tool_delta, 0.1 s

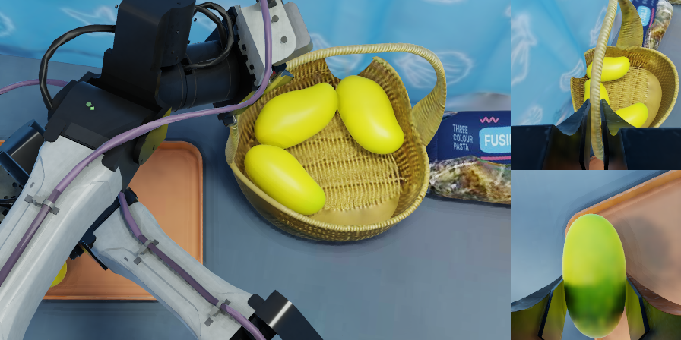R -280 999 239, -70 71 -5, 29 34 90, 55. L 28 793 390, 83 42 38, 36 14 -92, 9. Camera 1047, 0 94 33, 100 0 0

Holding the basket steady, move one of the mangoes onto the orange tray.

R495494502505493504459 L500500500500500500491
